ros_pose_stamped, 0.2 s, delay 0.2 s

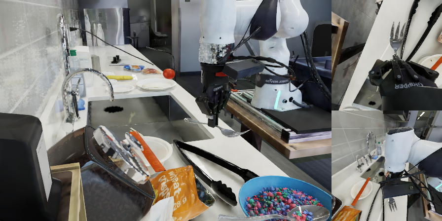R 369 301 267, -2 2 -100, 85 53 -1, 9. Camera 639 931 553, -20 -92 -35, -98 21 0
pose: {position: {x: 0.3690, y: 0.3015, z: 0.2671}, orientation: {x: -0.486, y: -0.874, z: -0.002, w: 0.013}}
gripper: {position: 0.0085}

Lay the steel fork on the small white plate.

pose: {position: {x: 0.4038, y: 0.1575, z: 0.2773}, orientation: {x: -0.444, y: -0.896, z: -0.002, w: 0.002}}
gripper: {position: 0.0003}
